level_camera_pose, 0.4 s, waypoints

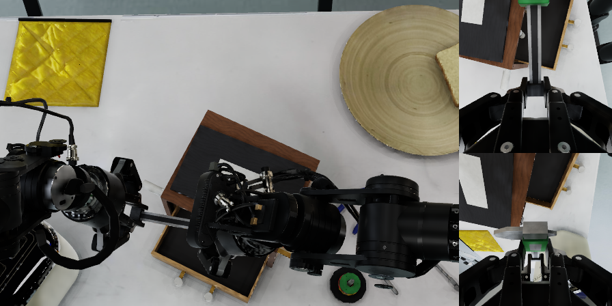R -39 959 228, -46 86 21, -21 12 -97, 28. L -136 992 252, 30 95 6, -22 14 -97, 22. Camera 1175, 0 94 33, 100 0 0
R490740307454586521479512403028 L466748313530595506478514403022

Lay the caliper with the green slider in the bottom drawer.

R490740307454586521479513403044 L466748313530595507478514403000
